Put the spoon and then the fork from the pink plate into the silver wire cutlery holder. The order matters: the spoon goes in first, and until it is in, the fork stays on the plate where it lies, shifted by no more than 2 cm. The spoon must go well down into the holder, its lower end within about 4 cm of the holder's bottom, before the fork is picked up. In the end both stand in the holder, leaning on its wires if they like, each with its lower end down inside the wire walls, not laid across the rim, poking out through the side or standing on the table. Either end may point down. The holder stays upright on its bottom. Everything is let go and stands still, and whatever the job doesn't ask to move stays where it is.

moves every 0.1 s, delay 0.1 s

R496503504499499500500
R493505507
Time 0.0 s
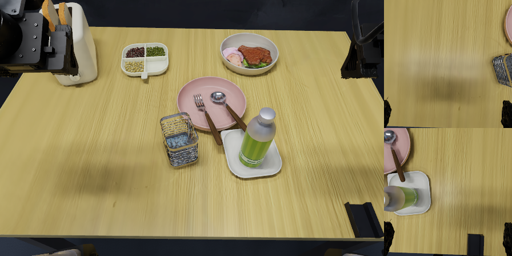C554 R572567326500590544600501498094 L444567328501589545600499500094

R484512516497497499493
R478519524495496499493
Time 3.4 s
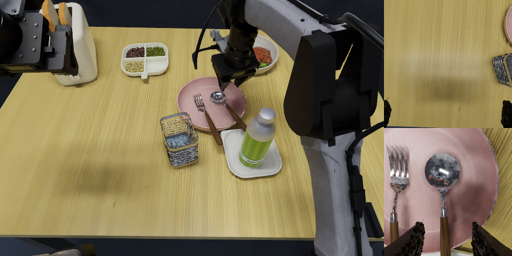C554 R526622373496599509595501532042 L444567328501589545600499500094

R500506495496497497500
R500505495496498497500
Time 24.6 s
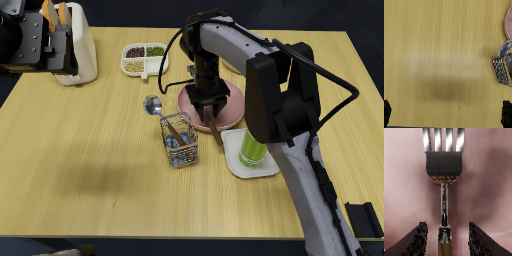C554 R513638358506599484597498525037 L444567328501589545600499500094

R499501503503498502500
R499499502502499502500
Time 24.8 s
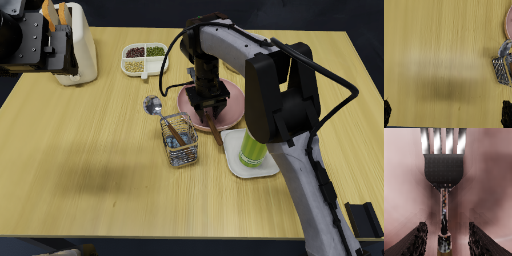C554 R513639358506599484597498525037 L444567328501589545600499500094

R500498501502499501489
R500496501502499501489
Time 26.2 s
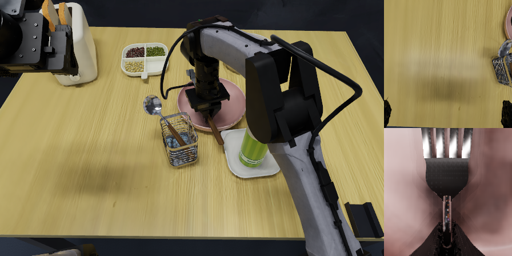C554 R512640358505599485596499527010 L444567328501589545600499500094

R501495501
R502498499
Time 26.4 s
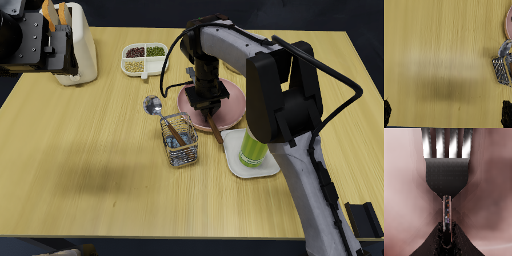C554 R512639359504599486596500527010 L444567328501589545600499500094

R502500498
R502501498
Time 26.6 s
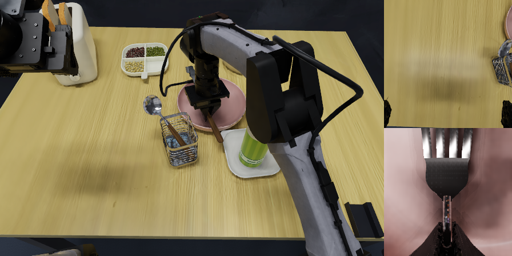C554 R512639359504599486596500527010 L444567328501589545600499500094

hold
hold
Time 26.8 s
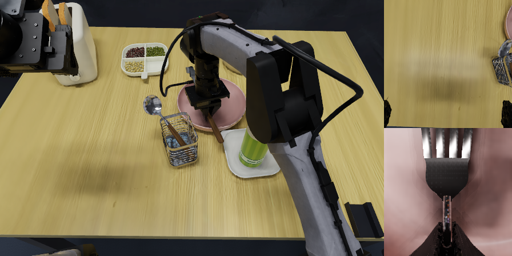C554 R512639359504599486596500527010 L444567328501589545600499500094

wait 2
R500496502502500501491
R499491504504500501491
R496480509510499504491
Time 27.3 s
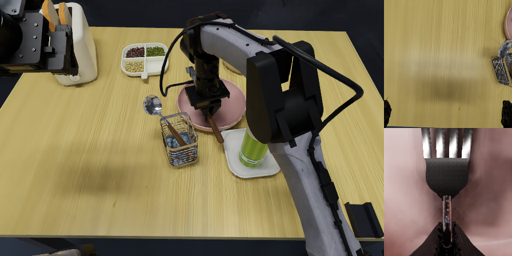C554 R512638359504599486596500527010 L444567328501589545600499500094

R493472513515499506491
R491466515521498509491
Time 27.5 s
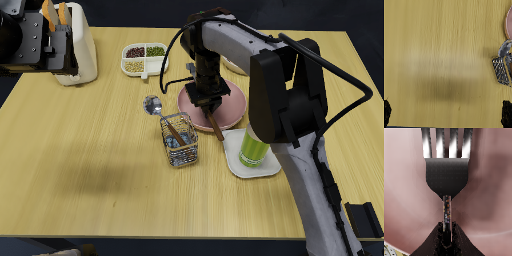C554 R512635359503599489596500527010 L444567328501589545600499500094

R488463518525497511491
R486464516527496512491
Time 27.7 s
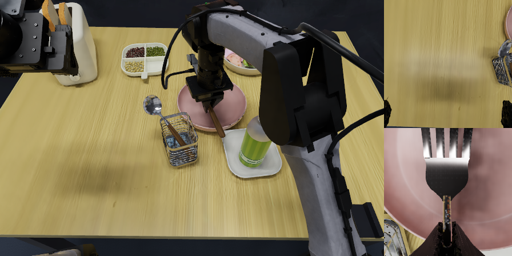C554 R512628359499600498596501527010 L444567328501589545600499500094

R484464516529495512491
R482465514529495512491
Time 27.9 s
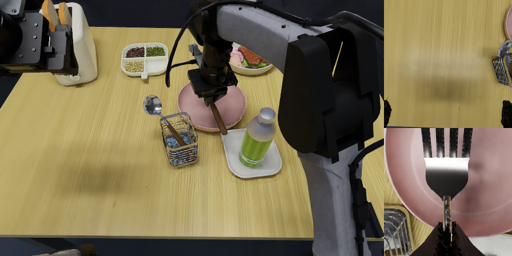C554 R512621359495599508596503528010 L444567328501589545600499500094

R481464514530495512491
R477462513531495513491
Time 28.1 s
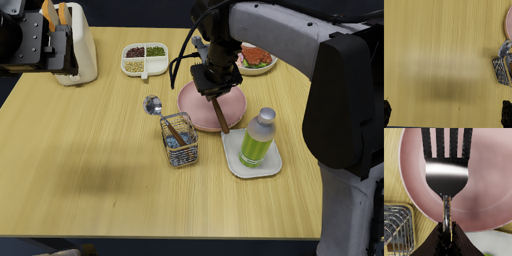C554 R512615358490598520595504529010 L444567328501589545600499500094

R476460512531495513491
R476457512532495513491
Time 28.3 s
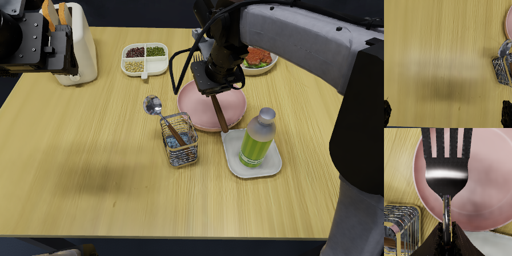C554 R511610356484594531595505532010 L444567328501589545600499500094

R475455512533496513491
R475455511534496513491
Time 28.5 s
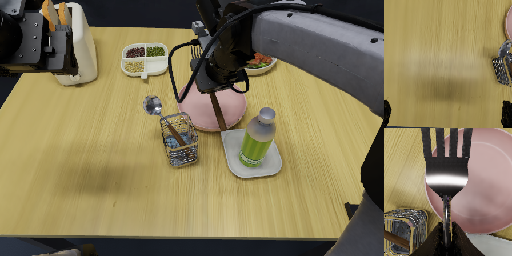C554 R509604355479588541594506535010 L444567328501589545600499500094

R474453510534497513491
R473452509534497514491
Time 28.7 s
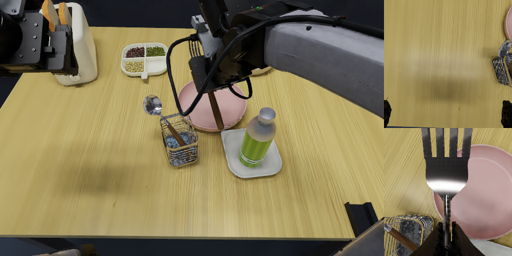C554 R507598353474581552593506537010 L444567328501589545600499500094

R472449508535498514491
R471449505536498515491
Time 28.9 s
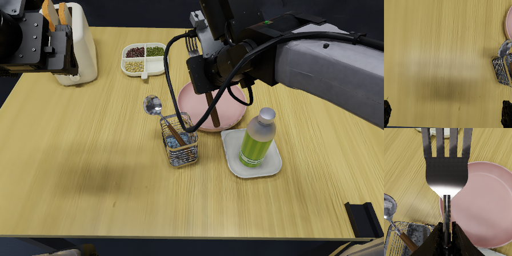C554 R505593352469573561591506540010 L444567328501589545600499500094

R471448503536499516491
R469453499534500516491
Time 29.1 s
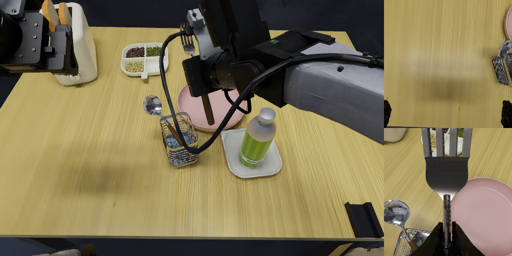C554 R502588350464563569590504543010 L444567328501589545600499500094

R468458496533501516491
R469471493527500514491
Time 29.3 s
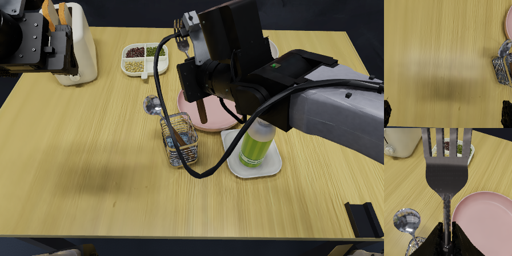C554 R498585347461553575589503545010 L444567328501589545600499500094

R474480494521501512491
R480484497516502511491
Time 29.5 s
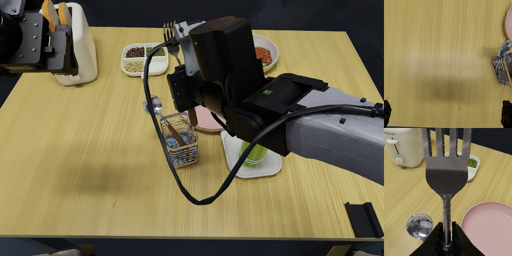C554 R494585344458545579588501547010 L444567328501589545600499500094

R484483500513502510491
R487486501510501509491
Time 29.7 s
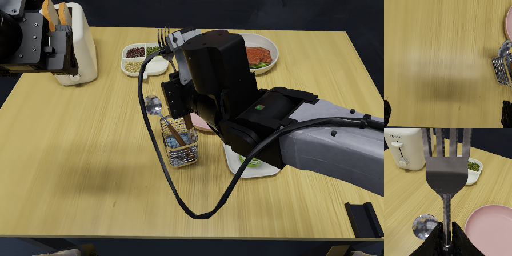C554 R492585343457542580588500547010 L444567328501589545600499500094

R489489501508501508491
R489492500507500507491
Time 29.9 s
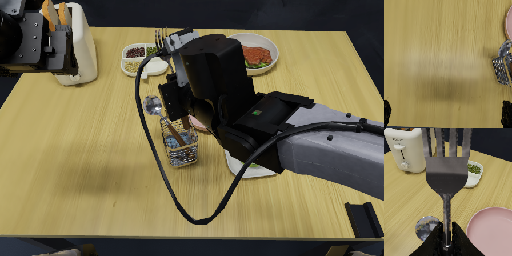C554 R491585342457540581588500547010 L444567328501589545600499500094

R489495499506500506491
R488495499505499506491
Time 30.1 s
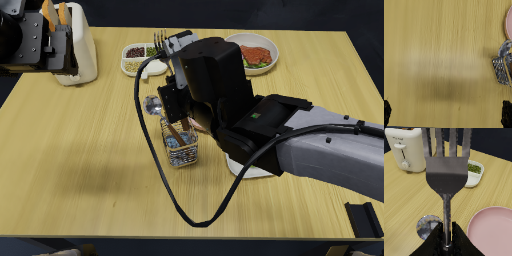C554 R490586342457540581588500548010 L444567328501589545600499500094

R489496499505500506491
R489497499505499505491
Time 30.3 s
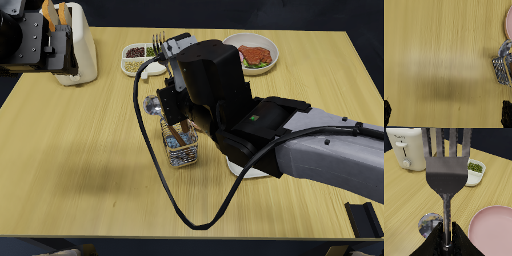C554 R490586341456540580588500548010 L444567328501589545600499500094

R489497500505500506491
R490494502505500506491
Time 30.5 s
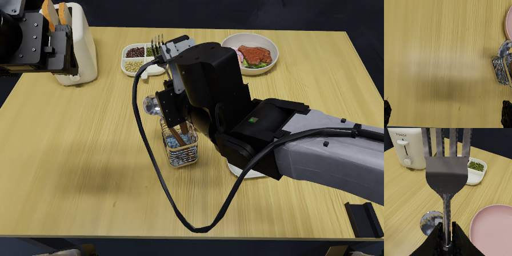C554 R490587340456541580587499549010 L444567328501589545600499500094

R491493503505501506491
R491492504505501506491
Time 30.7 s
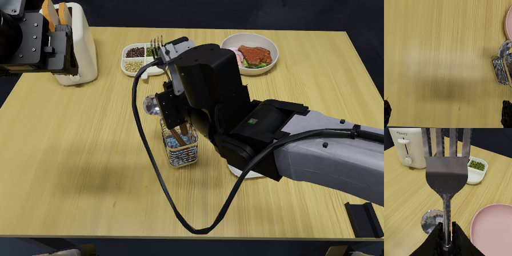C554 R489587340456541580587499549010 L444567328501589545600499500094

R491492504505501506491
R491492504505501506491
R492492504505500506491
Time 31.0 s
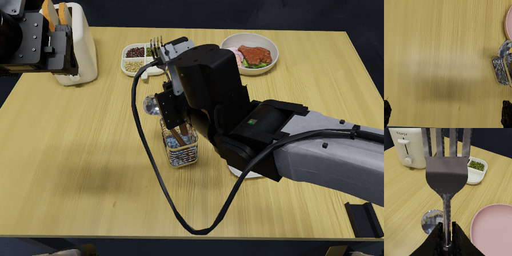C554 R489587340456541580587499549010 L444567328501589545600499500094

R493493505505501506491
R495495505504501505491
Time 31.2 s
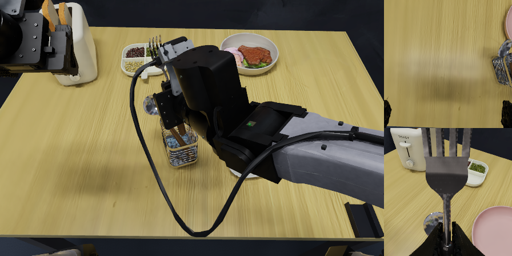C554 R488587340455539580587500549010 L444567328501589545600499500094

R495495504503500504491
R497494502502500503491
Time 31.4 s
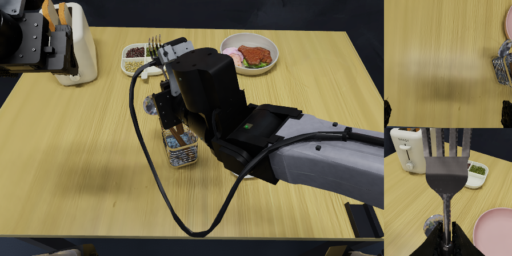C554 R488587340455537581588501548010 L444567328501589545600499500094

R498495501
R499498501
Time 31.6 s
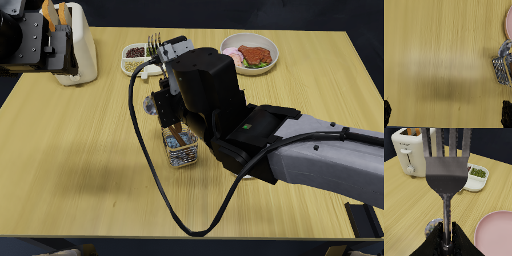C554 R487586341454535582588502548010 L444567328501589545600499500094

R500499500
hold
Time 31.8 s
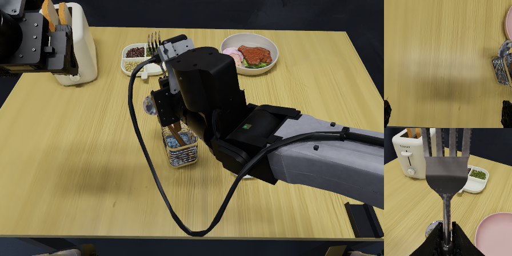C554 R487585341454535582588502548010 L444567328501589545600499500094

hold
R497503503501499501491
R495505507502499502491
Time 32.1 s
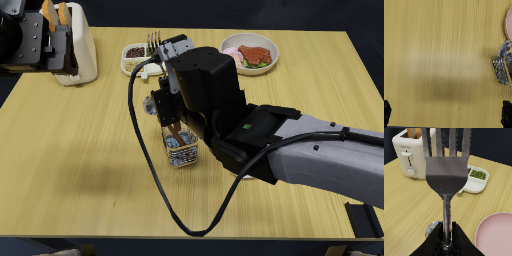C554 R487585341454534582588502548010 L444567328501589545600499500094

R493519508503500503491
R493532507503500503491
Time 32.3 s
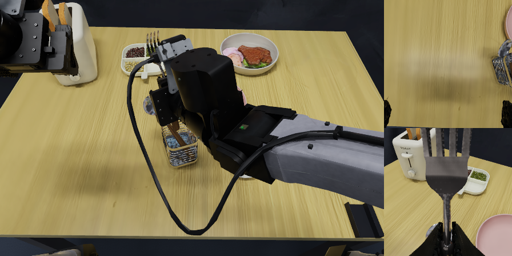C554 R486586342454533582588503548010 L444567328501589545600499500094

R495541503502499502491
R498537501503500503491
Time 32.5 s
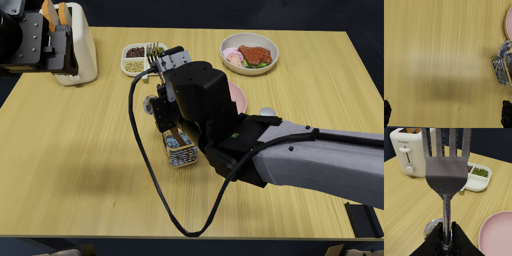C554 R485594343454534582588502548010 L444567328501589545600499500094

R498526499504500504491
R498517499504500504491
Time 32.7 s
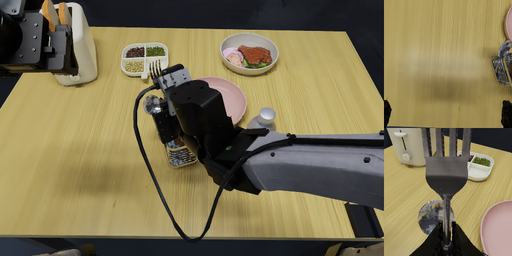C554 R486603342455536582588501548010 L444567328501589545600499500094

R497512499503500504491
R499510500502500503491
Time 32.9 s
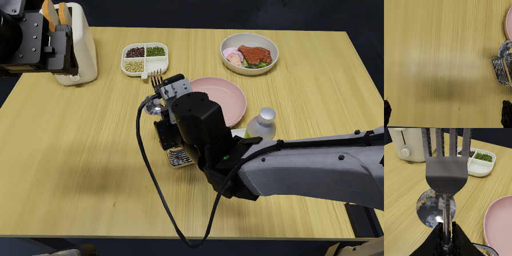C554 R486607342454535582588502548010 L444567328501589545600499500094

R500510499
R500510499
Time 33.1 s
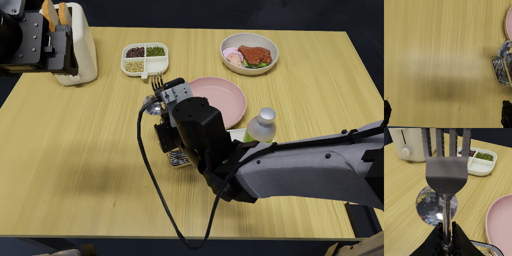C554 R485609342454534582588502548010 L444567328501589545600499500094

R500507499
R500506499500500500491
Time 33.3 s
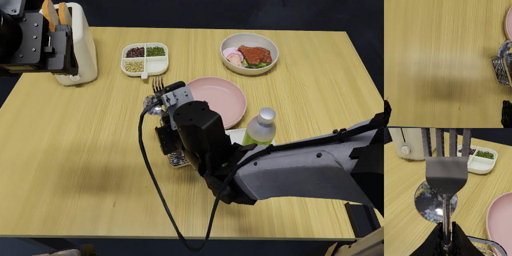C554 R486610342454533582588503548010 L444567328501589545600499500094

R501507498
R501509498499500499491
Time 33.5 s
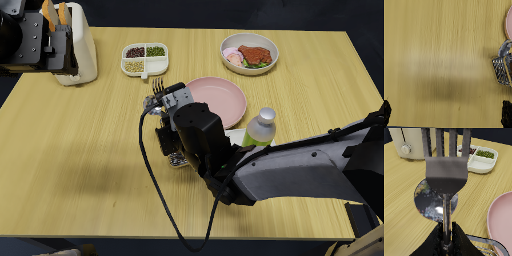C554 R485611342453533582587503548010 L444567328501589545600499500094

R502512497
R502511497499500498491
